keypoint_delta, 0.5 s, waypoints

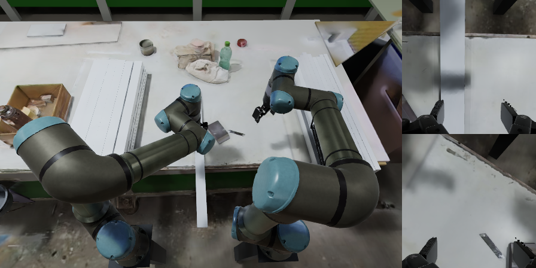R 307 853 607, 0 100 0, -85 0 -53, 87. L -23 937 556, 0 100 1, -100 0 -4, 70. Camera 1059, 2 86 52, 100 -2 0

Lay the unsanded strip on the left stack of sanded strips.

R519484497503499504496499499 L530558499505499499496500498
